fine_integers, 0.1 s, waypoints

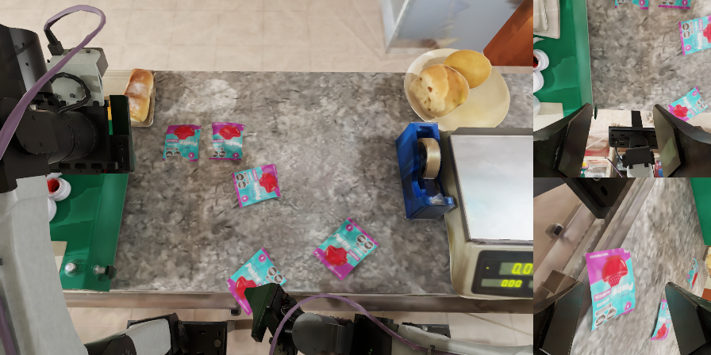R 67 58 69, 8 84 -54, 52 43 74, 84. L 275 282 330, 51 2 -86, 1 -100 -2, 63. Camera 60 40 800, 36 1 -93, 1 -100 -1
6694,5849,6928,-7572,-24863,-13869,8391,27501,28172,33039,-30077,-94,-8195,6314

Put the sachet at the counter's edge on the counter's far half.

7105,7144,6248,-6971,-23914,-14608,8386,27501,28230,33115,-30090,22,-8195,6408
